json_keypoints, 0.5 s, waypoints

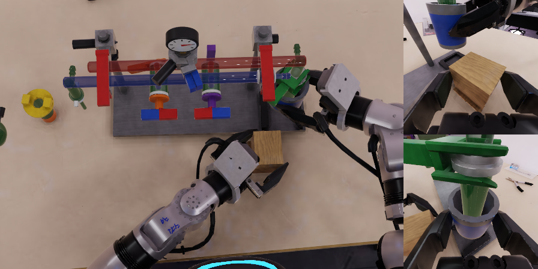R 385 -132 107, 48 81 -34, 86 -51 0, 58. L 300 -93 67, 56 -78 -28, -81 -59 4, 71. Camera 82 29 927, 28 -2 -96, -6 -100 0
{"right": {"points": [327.4, -228.9, 147.4, 352.1, -112.1, 106.6, 418.8, -152.2, 106.4]}, "left": {"points": [233.0, 0.7, 101.1, 263.6, -119.7, 69.0, 336.6, -66.1, 65.5]}}

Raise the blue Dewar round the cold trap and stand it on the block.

{"right": {"points": [327.5, -229.0, 147.8, 369.7, -122.8, 106.8, 401.4, -141.8, 106.7]}, "left": {"points": [231.1, -33.2, 89.8, 277.7, -141.8, 57.5, 317.7, -113.2, 56.6]}}
